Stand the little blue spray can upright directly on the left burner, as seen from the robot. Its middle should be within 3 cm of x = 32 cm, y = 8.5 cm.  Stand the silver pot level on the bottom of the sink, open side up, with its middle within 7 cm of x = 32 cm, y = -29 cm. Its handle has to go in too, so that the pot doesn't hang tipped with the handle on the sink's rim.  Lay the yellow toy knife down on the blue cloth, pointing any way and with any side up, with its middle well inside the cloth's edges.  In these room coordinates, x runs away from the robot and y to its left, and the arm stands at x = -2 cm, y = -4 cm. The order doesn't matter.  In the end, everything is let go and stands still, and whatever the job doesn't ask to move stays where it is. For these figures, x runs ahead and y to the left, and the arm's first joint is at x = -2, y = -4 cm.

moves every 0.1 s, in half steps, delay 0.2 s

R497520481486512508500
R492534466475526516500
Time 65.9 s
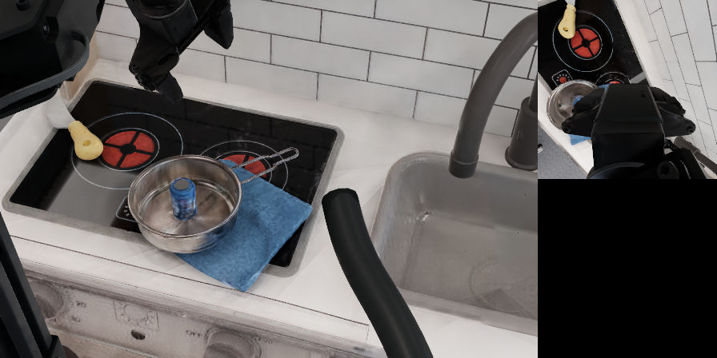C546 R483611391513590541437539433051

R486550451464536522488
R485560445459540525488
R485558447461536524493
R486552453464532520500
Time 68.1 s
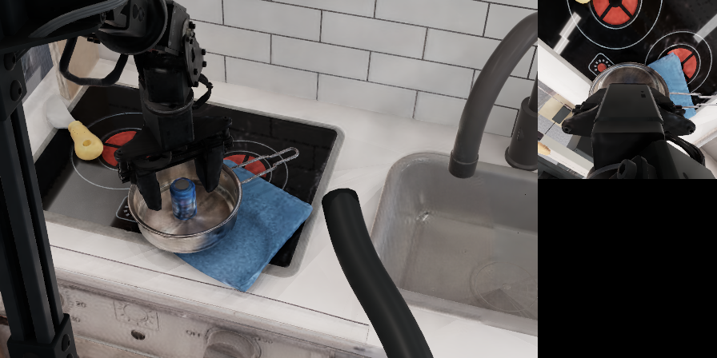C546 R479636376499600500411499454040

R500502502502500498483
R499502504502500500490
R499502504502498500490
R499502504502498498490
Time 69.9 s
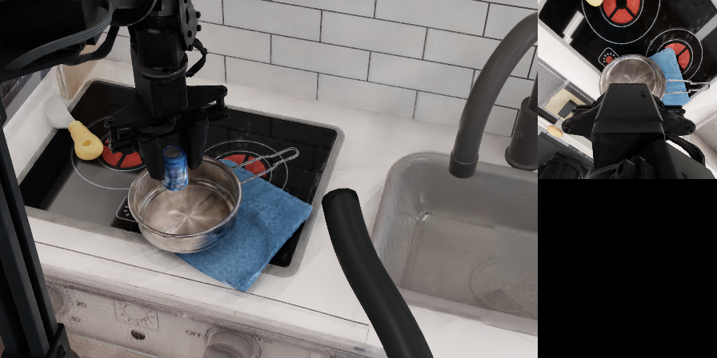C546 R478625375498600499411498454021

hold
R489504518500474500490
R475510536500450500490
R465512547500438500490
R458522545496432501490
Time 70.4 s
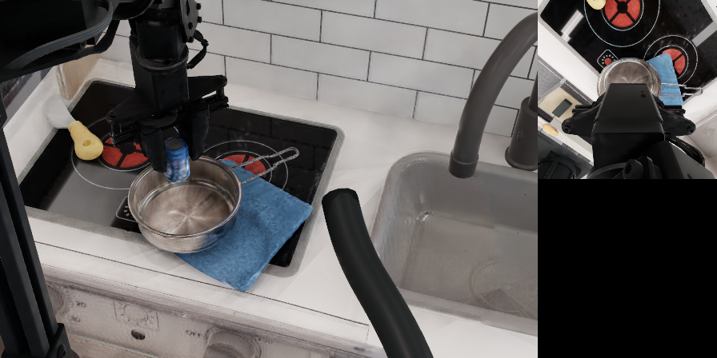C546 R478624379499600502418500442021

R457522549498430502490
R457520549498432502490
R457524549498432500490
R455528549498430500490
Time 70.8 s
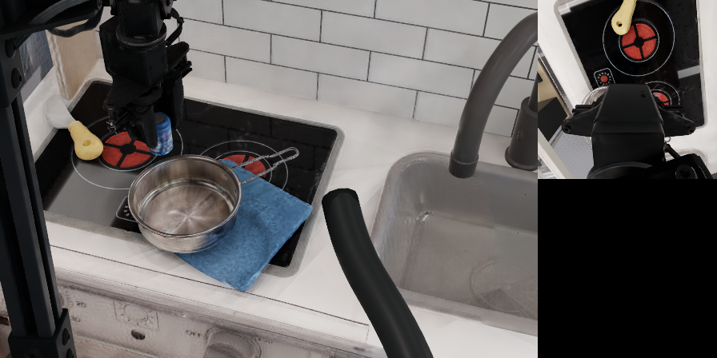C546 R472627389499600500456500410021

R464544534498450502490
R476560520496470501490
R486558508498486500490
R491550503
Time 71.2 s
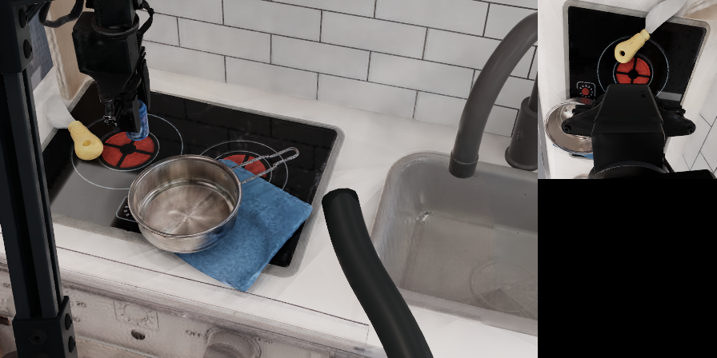C546 R466634396499600497490497401021

R492528499
R492514499
R492508499
R492508497
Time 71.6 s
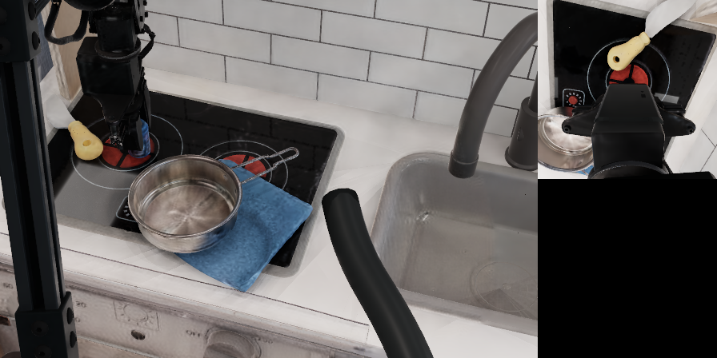C546 R466638398499600499491499400021

R492510497
R492508497
R494508497
R494506499
R496504501
R496504499
R498504498
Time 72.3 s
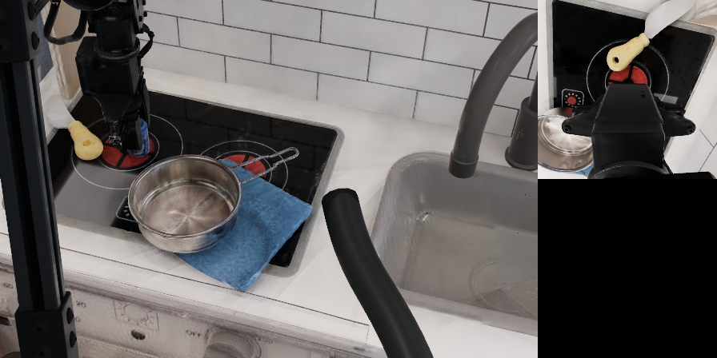C546 R466638398499600500492500400021

hold
hold
hold
R500500500500500500524
R500500500500500500524
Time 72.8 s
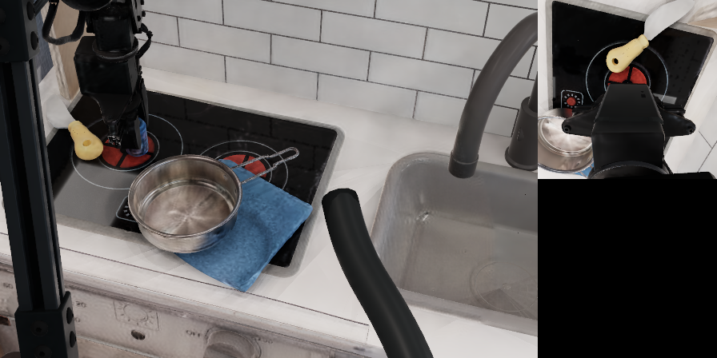C546 R466638398499600500493500400021

R500500500500500500516
R504492503
R504492503
R504494503
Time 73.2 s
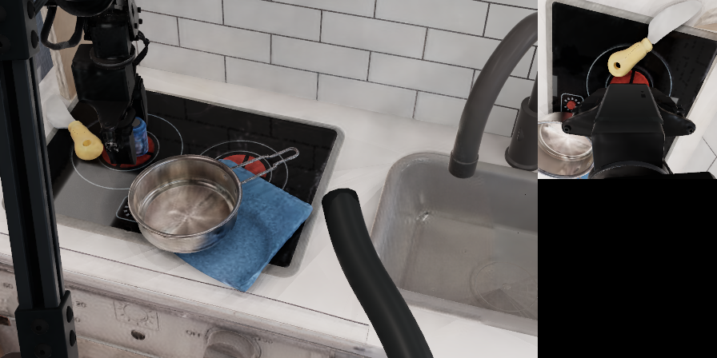C546 R465640398499600499494499400043

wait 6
R500484498
R500464500
R500454502
R500452500
R500452498
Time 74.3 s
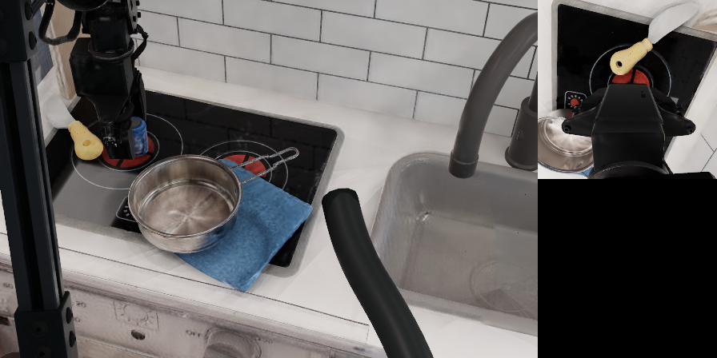C546 R465636397499600498494498400043

R502450498
R518462477500486500500
R532476457500472500500
R551488430502460500491
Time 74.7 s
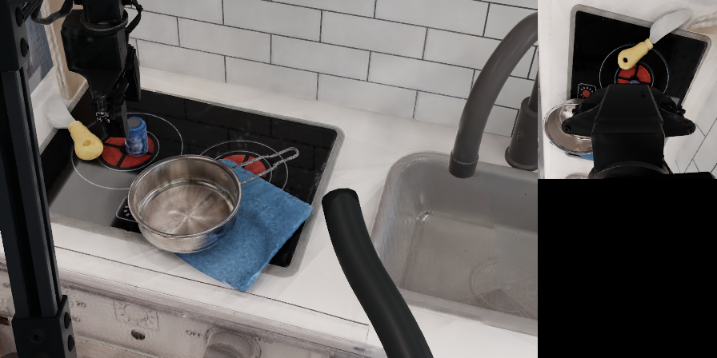C546 R464628396499600499500499400043

R569504407500454498491
R574508399498454498495
R572506399500452500500
R561506415500462500500
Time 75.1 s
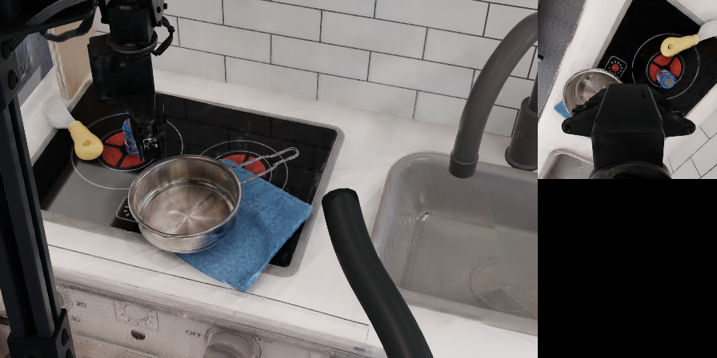C546 R475627380499600498536499407035

R551506430500472498500
R529502462500486498500
R513500484
R505500497
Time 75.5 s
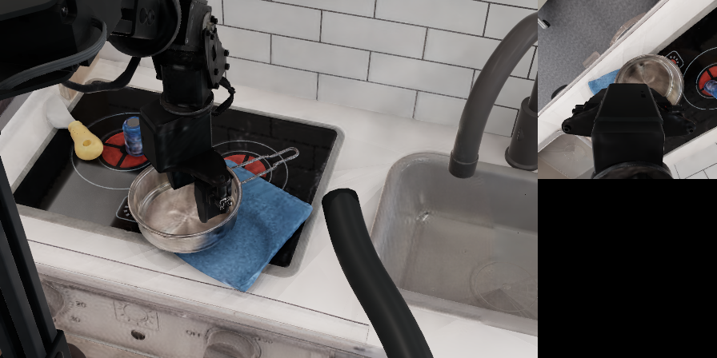C546 R485628367499600498557499418035

R503500496
R503500496
R503502496
hold
hold
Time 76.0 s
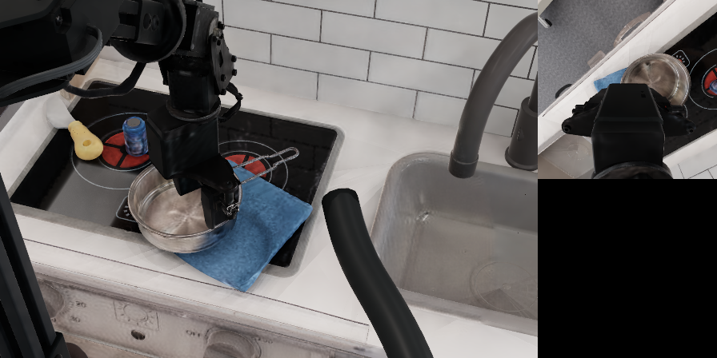C546 R485628367499600498557499418035

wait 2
R500524500
R500548500
R498548498
R497542493
R498522498498500502465
R498510500498500502465
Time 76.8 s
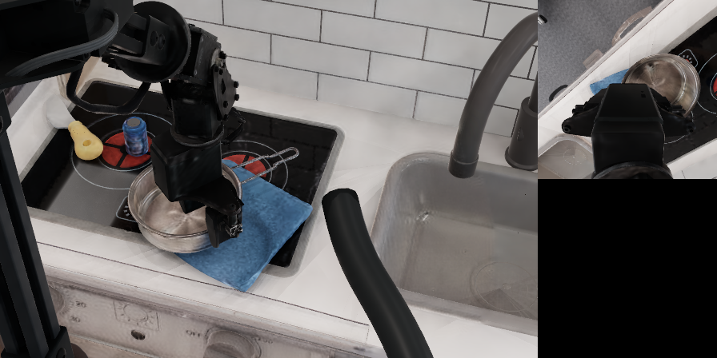C546 R486636367500600500557500418035

R498504500500500500480
R498504500498500502494
R498504500498500502494
R498504500498500502494
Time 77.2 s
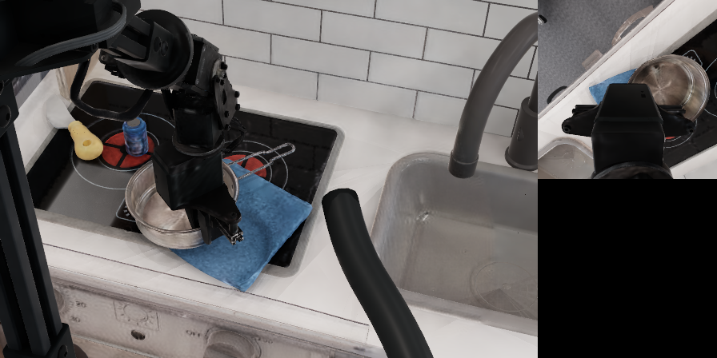C546 R486636367500600500557500418007

R498488500
R498472500
R500462502
R500458502
R499472504
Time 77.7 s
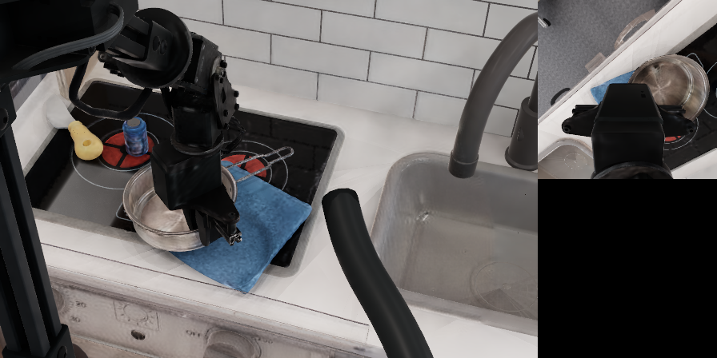C546 R485635365499600495557497418007

R502482511507500497494
R503490509
R503490509
R501492506
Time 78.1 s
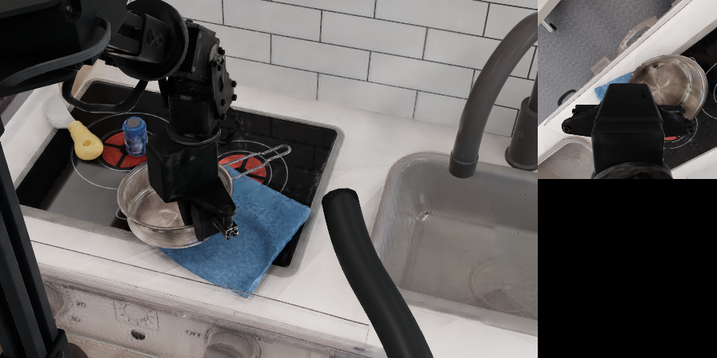C546 R485632364498600495557497418006

R501492506
R501494504
R501496504
R499496504
hold
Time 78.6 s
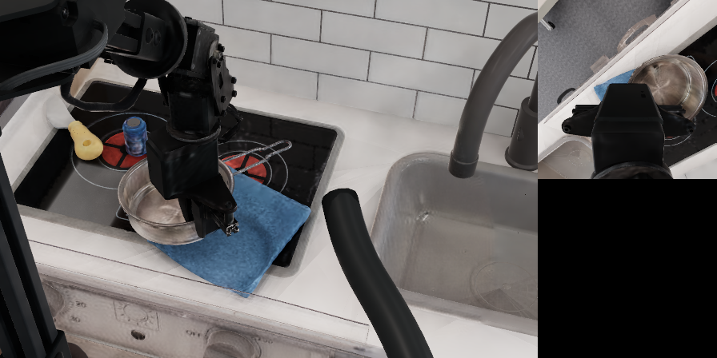C546 R485632365499600496557498418006

hold
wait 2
R528504491500506502494
R556506481500514500494
R591510469500524500494
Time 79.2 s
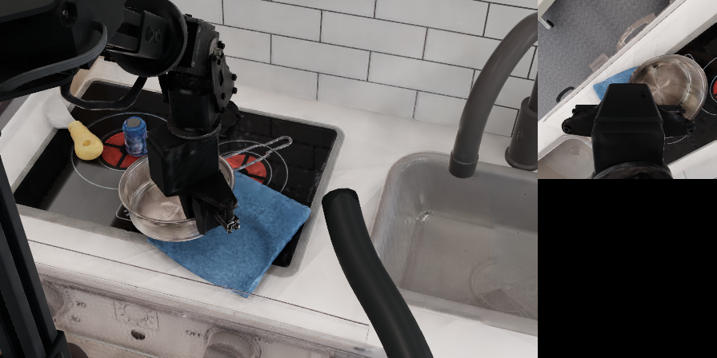C546 R486631365499600497557498418006

R610514462500530500494
R619516458498534502494
R623518459500532500494
R621520456500532500494
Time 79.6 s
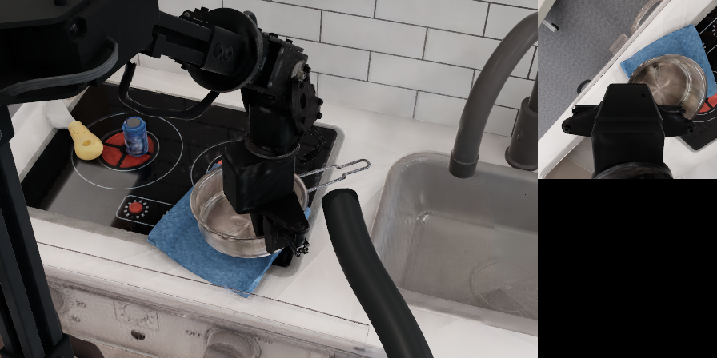C546 R505632359498600497542498409006

R619520456500532502494
R623520473500530502494
R620522488500526502494
R610526521498514502494
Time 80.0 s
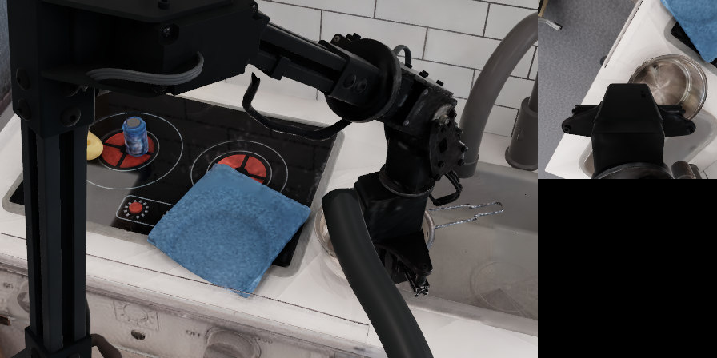C546 R529635354499600500522500403006

R602528546498506502494
R563548556
R528568550
R496582536
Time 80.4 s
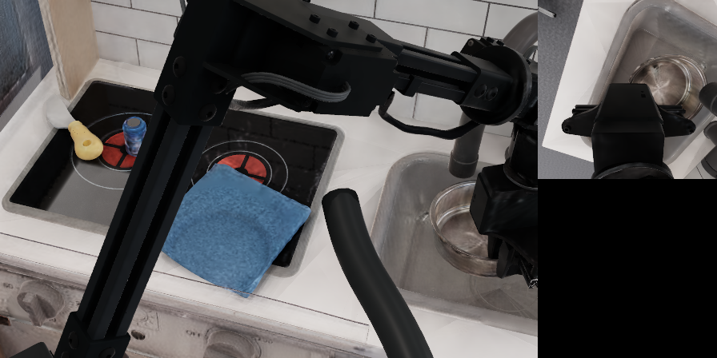C546 R550639361500600500516500401006

R480582531
R480564523
R483550513
R491530505
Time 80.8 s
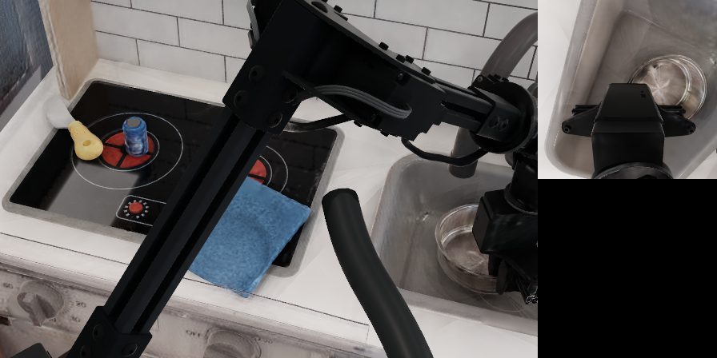C546 R549653365498600497516498401006

R493516503
R492516501
R490516500
R490516500
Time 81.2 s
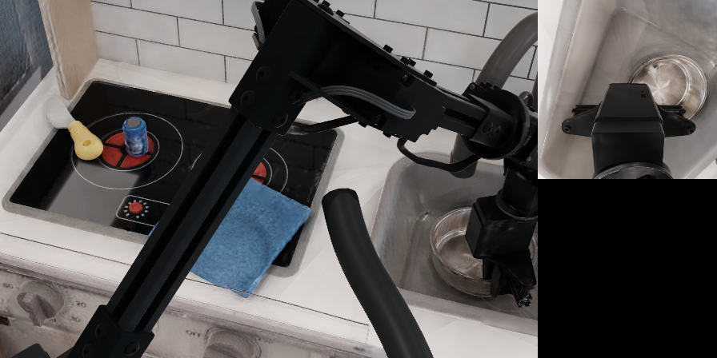C546 R550653366500600499516499401006

R492516501
R494512501
R494510499
R494510499
R496508501
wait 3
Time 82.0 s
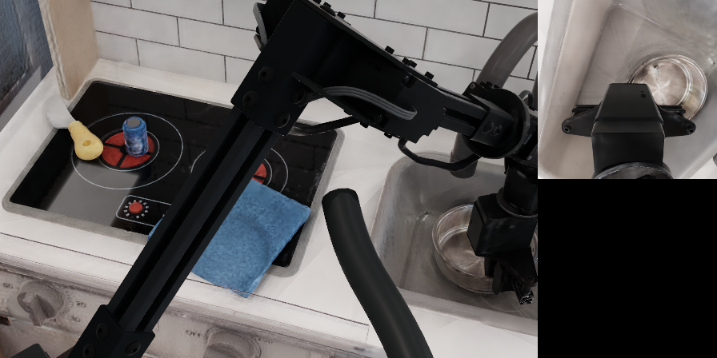C546 R550654367500600499516499401006

R498500500500500500526
R498502500500500500526
R500498500500500500519
R506486501
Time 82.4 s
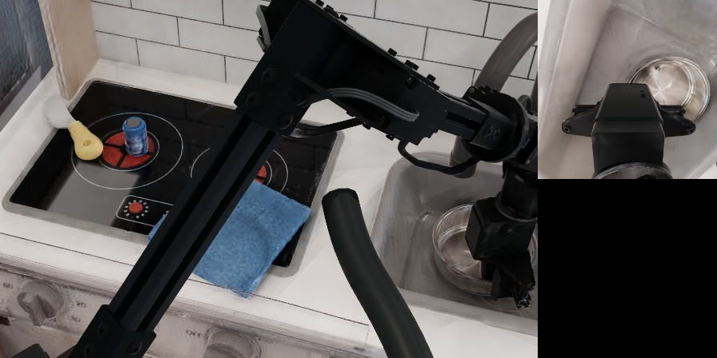C546 R549657367498600498516498401028

R504488499
R504492499
R504494499
R502496498
